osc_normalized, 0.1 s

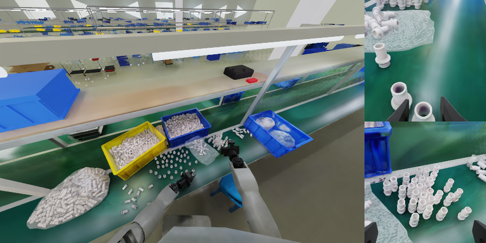R 600 -312 228, 89 -9 -44, -1 -99 16, 89. L 433 -35 39, 59 -76 -29, -79 -61 0, 29. Base. Camera 157 61 980, 69 0 -72, 1 -100 1

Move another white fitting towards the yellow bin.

[0.000, 0.000, 0.000, 0.000, 0.000, 0.000, -0.98, -0.024, 0.021, 0.047, 0.017, 0.010, -0.013, 0.34, 0.000, 0.000, 0.000]
